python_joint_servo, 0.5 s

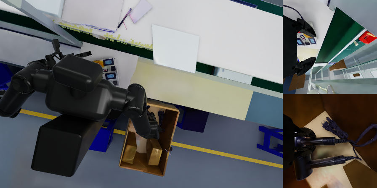R joints 40 -23 3 -42 -145 11 -4, -198 -455 -118, 3 -7 -100, -81 59 -7, 34. L joints 57 33 13 -136 87 38 4, 196 131 233, 50 -65 -57, 13 -59 79, 90. Camera 103 -179 1401, -8 -10 -99, 24 -97 8
right.servo_j([0.698, -0.402, 0.053, -0.728, -2.535, 0.184, -0.077])
right.gripper.move(0.034)
left.servo_j([0.993, 0.567, 0.228, -2.371, 1.522, 0.671, 0.076])
left.gripper.move(0.090)

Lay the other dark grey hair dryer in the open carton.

right.servo_j([0.686, -0.402, 0.056, -0.706, -2.533, 0.194, -0.073])
right.gripper.move(0.000)
